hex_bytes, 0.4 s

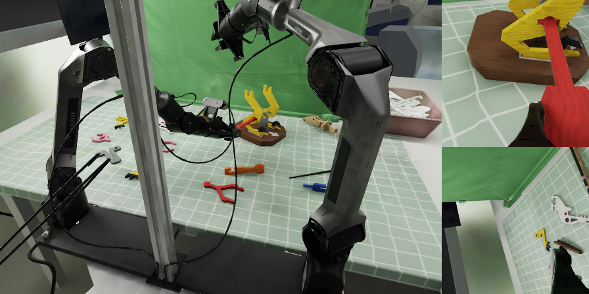R -6 167 787, -40 53 75, 36 84 -41, 23. L 38 450 811, 65 44 63, 73 -12 -67, 43. Camera 531, 0 54 84, 100 0 0

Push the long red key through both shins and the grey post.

800800800800800800C4B7D685381487E7FE90BFFF
